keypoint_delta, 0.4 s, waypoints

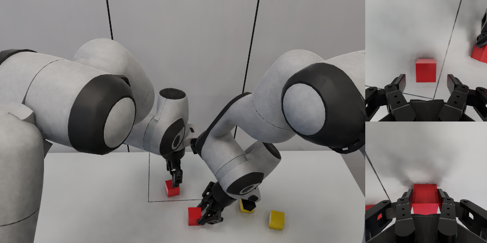R 72 849 557, -50 87 -2, 4 0 -100, 37. L -20 798 667, 0 100 0, 28 0 -96, 66. Camera 882, 1 65 76, 100 -2 0

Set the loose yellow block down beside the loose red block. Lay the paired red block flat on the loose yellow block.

R499495500500499531501500473 L500500500502500497499500505
